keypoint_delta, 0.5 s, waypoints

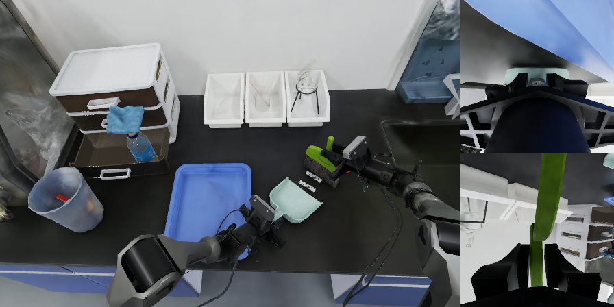R 241 710 509, -63 29 72, -73 8 -67, 16. L 64 813 342, 61 56 57, -69 1 72, 26. Camera 852, -7 81 59, 100 9 0

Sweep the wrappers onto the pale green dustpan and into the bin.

R471500474518504506523503519 L500500500518500481482500519
